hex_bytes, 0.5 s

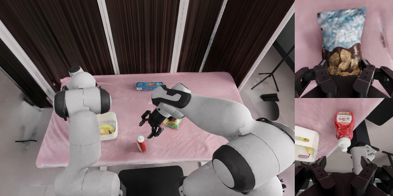R -34 884 396, -60 70 -37, 53 0 -85, 78. L -454 1074 740, 0 100 0, 78 0 -62, 68. Camera 1102, -2 82 57, 100 2 0

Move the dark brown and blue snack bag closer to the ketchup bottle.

80080080080080080015580080273A800800800333
